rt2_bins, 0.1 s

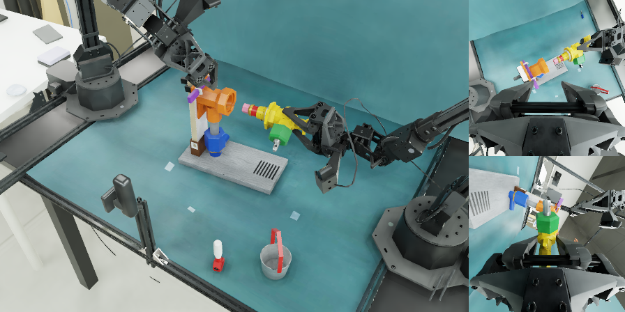R 13 -125 191, -4 100 -4, -39 2 92, 40. L -76 38 297, 52 -20 -83, -35 -94 1, 68. Camera -682 -439 796, 61 40 -69, 55 -84 0

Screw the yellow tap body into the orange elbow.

0 128 129 128 128 128 128 255 128 128 128 128 128 128 1
